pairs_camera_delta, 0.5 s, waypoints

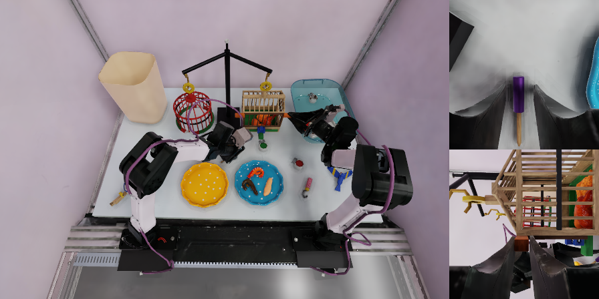R 251 -128 812, -62 -68 40, 3 48 87, 14. L 40 20 953, 57 3 82, 51 77 -39, 29. Camera 849, -3 -51 -86

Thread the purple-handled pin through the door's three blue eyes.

R: position x=-1 y=+4 z=+3 rotation rx=-0.5 ry=+0.1 rz=+0.4 grip=-14 | L: position x=+0 y=-1 z=+0 rotation rx=+0.0 ry=-0.3 rz=-0.6 grip=-1
